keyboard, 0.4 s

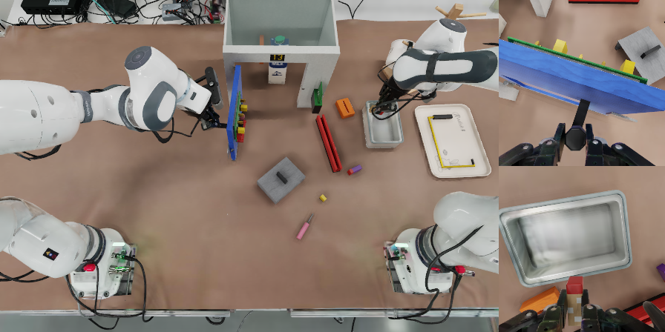R 452 917 565, -17 98 -8, -15 -11 -98, 17. L -115 832 470, 38 92 8, 23 -1 -97, 23. Camera 1043, -1 94 35, 100 1 0

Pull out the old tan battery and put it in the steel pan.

R> d20 f17 w4 i3 q3 l3 x17 L> x23
